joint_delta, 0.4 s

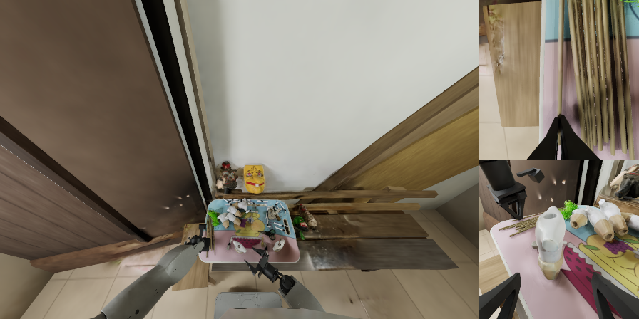R joints 18 -21 33 77 -4 30 18, 319 6 63, 59 79 -16, 80 -60 0, 69. L joints -3 42 -40 -89 73 36 -39, 384 287 14, 25 6 -97, 1 -100 -6, 3. Torso joints -76. Base. Camera 156 60 957, 72 0 -70, 0 -100 0

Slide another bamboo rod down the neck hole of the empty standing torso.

R500500500500500500500501 L486510507478513502497497
